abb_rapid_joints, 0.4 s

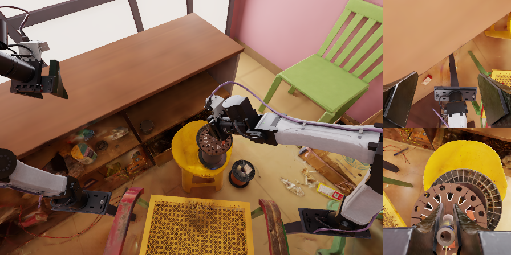R joints 57 108 78 -8 0 5, 275 -25 281, 42 67 -61, 81 -58 -7, 14. L joints 12 86 110 -88 6 10, 274 508 464, 46 -1 -89, 2 -100 2, 87. Camera -92 -2 883, 53 8 -84, 8 -100 -4
T_ROB_R: MoveAbsJ [56.9,108.0,77.7,-7.6,-0.4,4.9], vmax, fine, tool0;
T_ROB_R: g_MoveTo 14.0;
T_ROB_L: MoveAbsJ [11.9,86.2,110.0,-87.5,5.9,9.6], vmax, fine, tool0;
T_ROB_L: g_MoveTo 87.0;

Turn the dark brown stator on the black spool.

T_ROB_R: MoveAbsJ [60.1,109.4,78.3,-3.6,20.6,13.8], vmax, fine, tool0;
T_ROB_R: g_MoveTo 0.0;
